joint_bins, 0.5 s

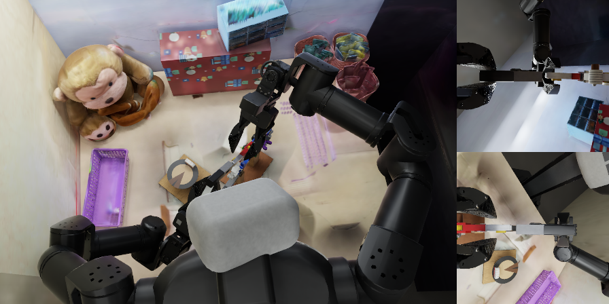R joints -74 -36 78 -87 -25 -2 90, 376 -38 268, -50 43 -75, 66 75 0, 35. L joints -40 43 -105 -92 157 65 -85, 286 45 324, 60 -50 62, 65 76 -2, 20. Camera 6 15 1266, 35 -2 -93, -10 -99 -2

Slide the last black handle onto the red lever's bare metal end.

120 127 145 126 121 125 117 95 128 128 128 128 128 128 128 0
